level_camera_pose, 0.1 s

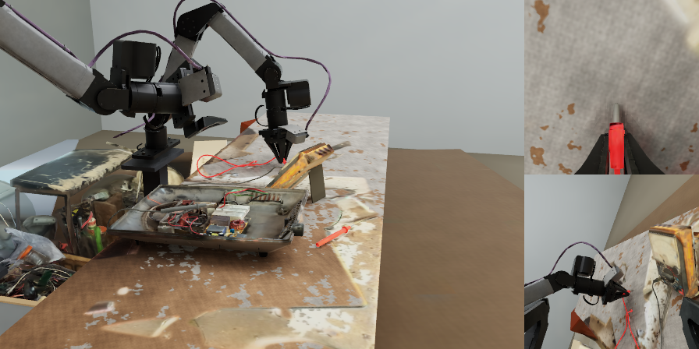R -93 188 1053, 79 13 60, 21 86 -47, 88. L 57 425 1443, 12 98 -15, -73 -1 -68, 9. Camera 448, 0 31 95, 100 0 0
R477547513579513560521586453088 L514606611512598485427499432009

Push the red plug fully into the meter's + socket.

R477547513579513560521586453089 L512597604515598490426504433000
